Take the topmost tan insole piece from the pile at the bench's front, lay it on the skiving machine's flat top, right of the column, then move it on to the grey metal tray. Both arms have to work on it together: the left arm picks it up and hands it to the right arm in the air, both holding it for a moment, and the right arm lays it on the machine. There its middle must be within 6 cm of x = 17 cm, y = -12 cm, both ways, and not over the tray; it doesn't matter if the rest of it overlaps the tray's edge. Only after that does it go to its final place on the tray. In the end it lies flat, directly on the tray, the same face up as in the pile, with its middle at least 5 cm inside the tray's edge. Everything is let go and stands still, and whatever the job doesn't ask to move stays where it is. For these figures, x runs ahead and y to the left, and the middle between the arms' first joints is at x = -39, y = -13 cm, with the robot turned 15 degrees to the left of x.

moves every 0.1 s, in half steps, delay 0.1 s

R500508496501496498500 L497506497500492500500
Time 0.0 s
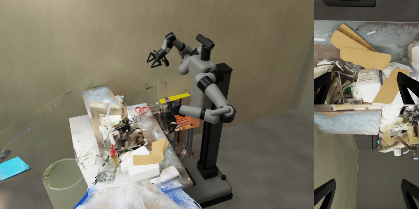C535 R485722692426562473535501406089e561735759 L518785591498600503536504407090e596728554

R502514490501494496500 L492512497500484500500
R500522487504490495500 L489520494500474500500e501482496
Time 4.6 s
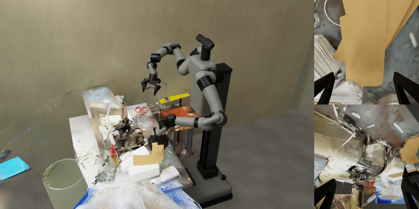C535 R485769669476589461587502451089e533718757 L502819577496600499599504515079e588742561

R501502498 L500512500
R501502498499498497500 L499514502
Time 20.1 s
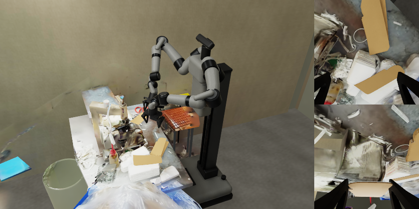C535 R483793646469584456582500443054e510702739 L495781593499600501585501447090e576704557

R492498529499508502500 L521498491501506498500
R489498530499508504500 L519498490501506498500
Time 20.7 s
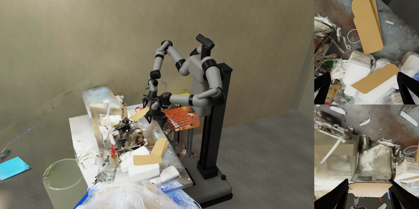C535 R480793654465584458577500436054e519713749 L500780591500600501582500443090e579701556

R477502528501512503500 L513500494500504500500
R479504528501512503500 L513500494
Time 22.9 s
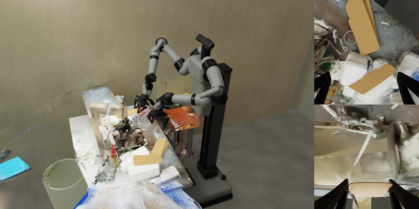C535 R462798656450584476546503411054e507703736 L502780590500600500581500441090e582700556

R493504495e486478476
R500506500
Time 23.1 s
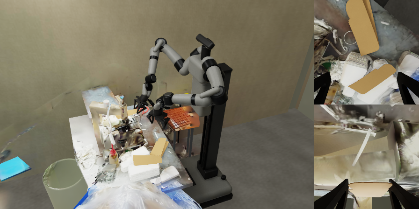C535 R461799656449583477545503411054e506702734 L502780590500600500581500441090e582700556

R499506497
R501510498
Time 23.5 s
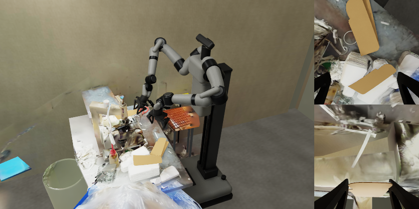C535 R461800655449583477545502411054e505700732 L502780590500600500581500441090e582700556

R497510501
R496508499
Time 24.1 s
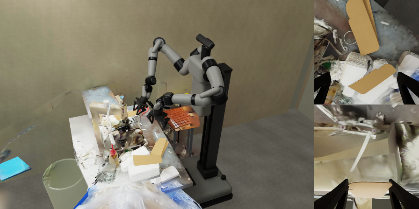C535 R460801655449583476545503411054e503699729 L502780590500600500581500441090e582700556

hold
hold
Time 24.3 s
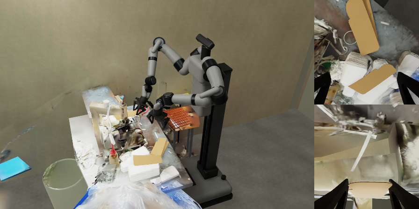C535 R460801655449583476545503411054e503698728 L502780590500600500581500441090e582700556

hold
R500502500501500498517
R501502503501500498517
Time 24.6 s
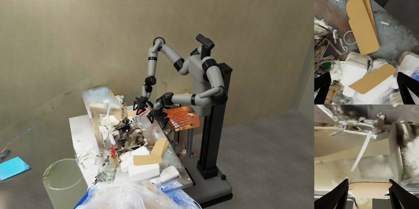C535 R460802655449583477545502411059e503698728 L502780590500600500581500441090e582700556

R500500500500500500512
hold
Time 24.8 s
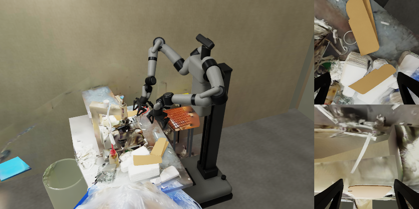C535 R461802655450583477545502411070e503698728 L502780590500600500581500441090e582700556

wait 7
R501496498
R501490496
R501492496
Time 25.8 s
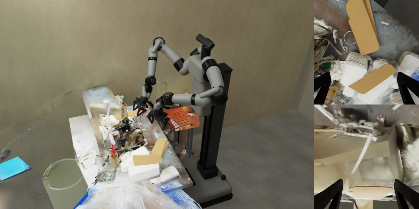C535 R460802655450583477545502411070e503698728 L502780590500600500581500441090e582700556

R503494497
R504498500501500498495
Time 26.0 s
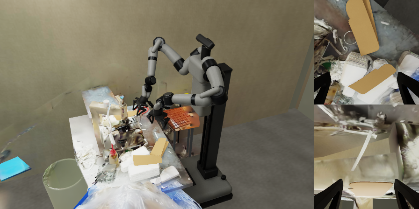C535 R460801655449583477545502411070e503698728 L502780590500600500581500441090e582700556

R504500500500500500495
R503500499500500500490
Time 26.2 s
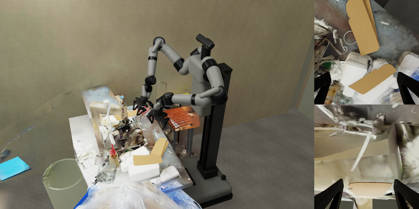C535 R460801655450583477545502411065e503698728 L502780590500600500581500441090e582700556

R504500500500500500490e498494495
R503498499500500500490
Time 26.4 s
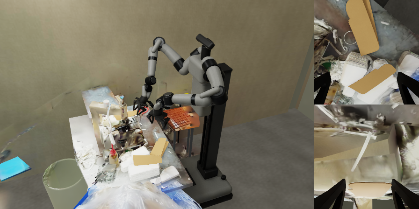C535 R461801655449583477545502411056e503697728 L502780590500600500581500441090e582700556

R501498498500500500490
R501504503501500498490
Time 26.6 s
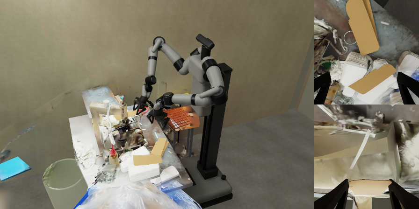C535 R460800654449583477545502411053e503697728 L502780590500600500581500441090e582700556

R502504501501500498490
R499502502500500500495
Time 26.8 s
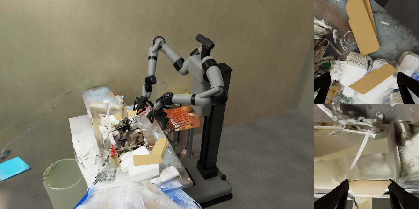C535 R461800654449583477545502411053e503697728 L502780590500600500581500441090e582700556

R499502502500500500495
R500478504500500500495
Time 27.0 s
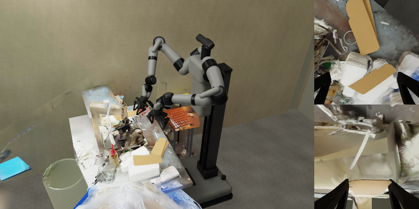C535 R461800654449583477545502411053e503696728 L502780590500600500581500441090e582700556

R504456506502500501505
R481436523500506500500
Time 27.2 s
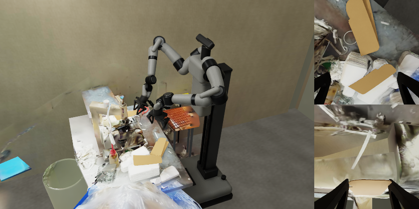C535 R462797655450584477546503411053e504694729 L502780590500600500581500441090e582700556

R456434545499514502500
R443458551497520501500e528500546
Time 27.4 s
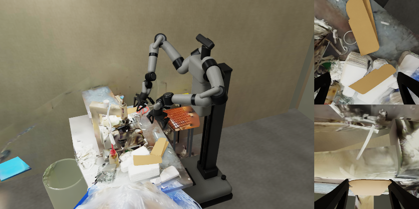C535 R458792661449584481541504409053e507691732 L502780590500600500581500441090e582700556

R441478544496518500500e518520537
R441494551498520499500
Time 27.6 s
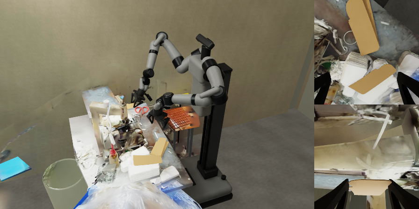C535 R453789664448584482536503407053e508691735 L502780590500600500581500441090e582700556

R462498533498512499500
R462498533498512499500
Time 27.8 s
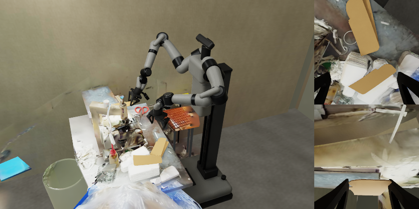C535 R448789669447584486531503405053e509692736 L502780590500600500581500441090e582700556

R454498543498516499500
R442496553498520499500e505520515
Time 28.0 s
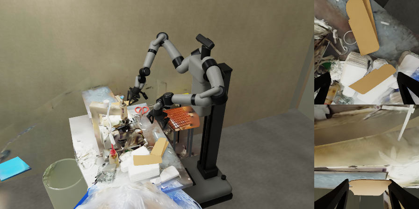C535 R444789673447584489526503404053e509693737 L502780590500600500581500441090e582700556

R466496530498512499500e506518513
R463498531498512499500
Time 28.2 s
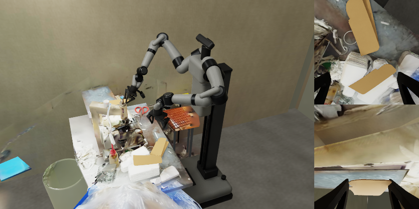C535 R440790678447584491521503402053e509694738 L502780590500600500581500441090e582700556

R454496538498514499500
R438494552500518500500
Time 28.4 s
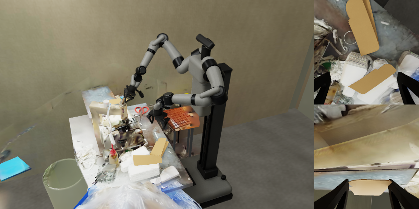C535 R435789682447585493516502401053e509695738 L502780590500600500581500441090e582700556

R466498530500510500500
R469504531499510497500
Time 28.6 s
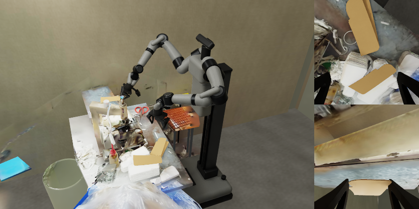C535 R430788686446584496511503401053e509695737 L502780590500600500581500441090e582700556

R459504540499514497500
R441500555500518500500
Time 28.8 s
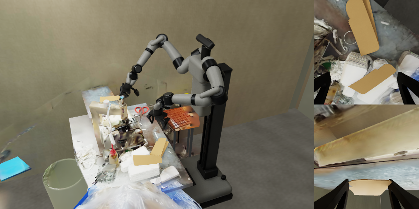C535 R427789690448585498507502400053e508696736 L502780590500600500581500441090e582700556

R465500532500510500500
R469502531501510498500
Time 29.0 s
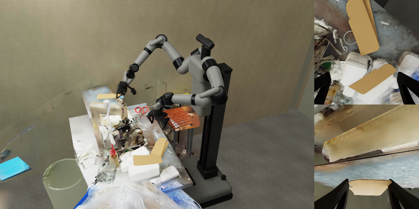C535 R422788694447585501502502400053e507696735 L502780590500600500581500441090e582700556

R460504539500514496500
R442498553500518500500
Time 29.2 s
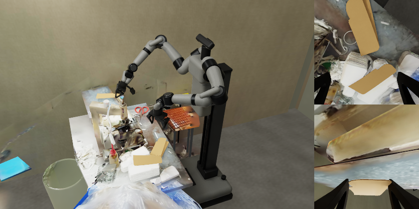C535 R419789698449586504497502400053e506697733 L502780590500600500581500441090e582700556

R466500530500510500500
R472504524501510498500e483498470
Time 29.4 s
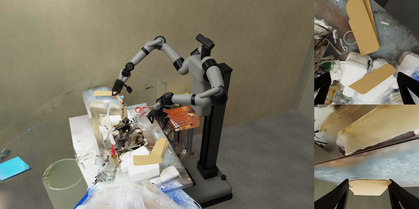C535 R414789703448585507492503400053e504698731 L502780590500600500581500441090e582700556

R466506528499512497500e479502465
R459500536502512501500
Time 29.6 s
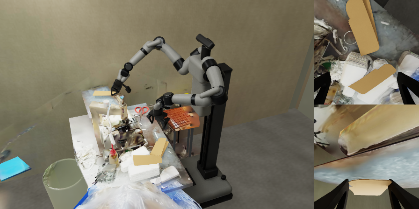C535 R411789706450586509487503401053e503698728 L502780590500600500581500441090e582700556

R475502521500506500500
R487514512499504497500
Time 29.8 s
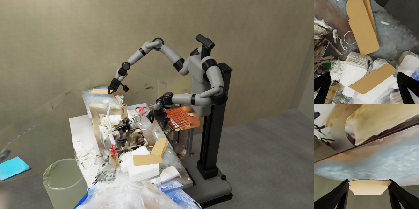C535 R408789708450586510485503401053e501699726 L502780590500600500581500441090e582700556

R488518510
R488518508500504500500
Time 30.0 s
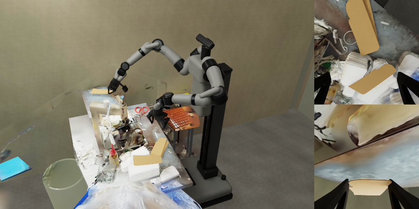C535 R406791710451586511483503401053e501701725 L502780590500600500581500441090e582700556

R492514504
R496512500
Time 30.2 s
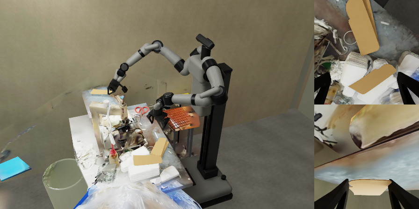C535 R406793711451587512482504402053e500703724 L502780590500600500581500441090e582700556

R496510500
R496512499e494504487
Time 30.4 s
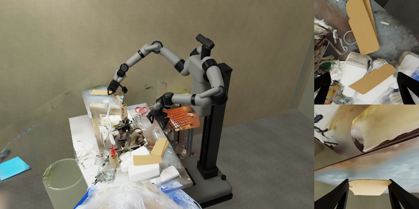C535 R406794711452587512482504402053e500703723 L502780590500600500581500441090e582700556

R496512499e494504487
R494510500
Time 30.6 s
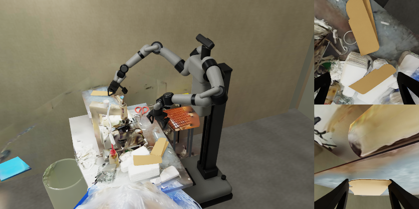C535 R406796710452587512483503402053e499704722 L502780590500600500581500441090e582700556

R494504500
hold
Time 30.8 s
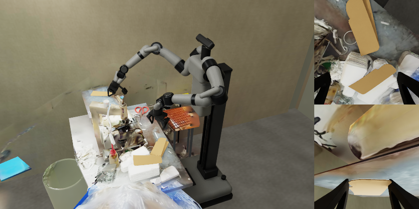C535 R406797711452587512483504402053e499704722 L502780590500600500581500441090e582700556

R497496497
R497496497
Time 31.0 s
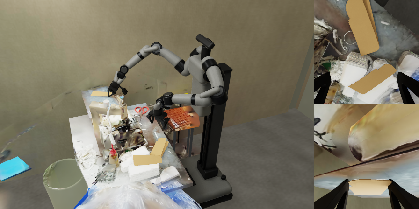C535 R406797711451587512482503402053e499705722 L502780590500600500581500441090e582700556

R497496497
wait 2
R498500499498500499528
R500500500500500500528
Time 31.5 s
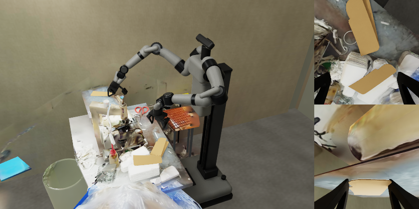C535 R406797711451587511482503402062e499705722 L502780590500600500581500441090e582700556

R499498502500500500518
hold
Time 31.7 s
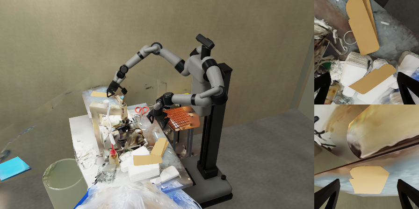C535 R405796711451586511482503402079e499705722 L502780590500600500581500441090e582700556

hold
hold
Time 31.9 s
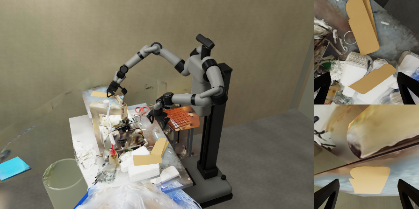C535 R405796711451586511482503402079e499704722 L502780590500600500581500441090e582700556

hold
R504478501
R506456500
R524426505501502503505
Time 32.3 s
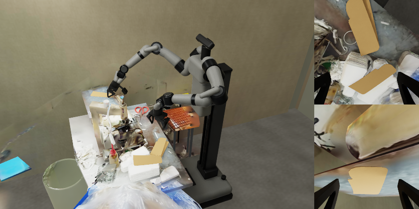C535 R407793709452587510483502401079e500701723 L502780590500600500581500441090e582700556

R545412510501502503505
R558410511499502502507
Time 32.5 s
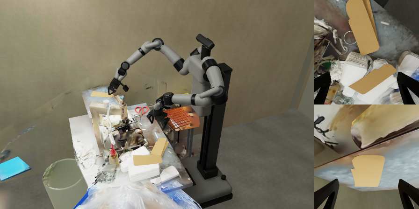C535 R413786710453588511483503402083e504694728 L502780590500600500581500441090e582700556

R558410511499502504505
R544430503498500506505
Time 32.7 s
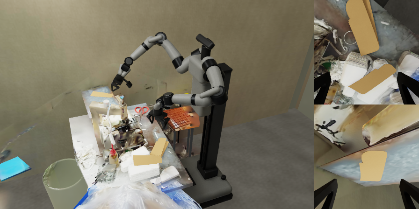C535 R419778712453588512482504402087e509687734 L502780590500600500581500441090e582700556

R530448500e542476541
R513470499e523492525
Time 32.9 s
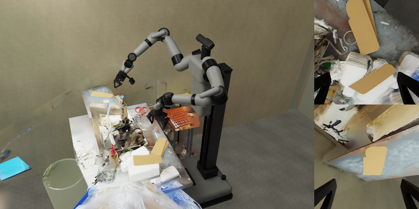C535 R422773712451587511482503402089e513683738 L502780590500600500581500441090e582700556

R504490501
R502500501
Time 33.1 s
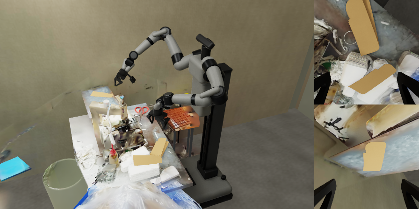C535 R422771712450586511482502402089e515683739 L502780590500600500581500441090e582700556

hold
R502504501
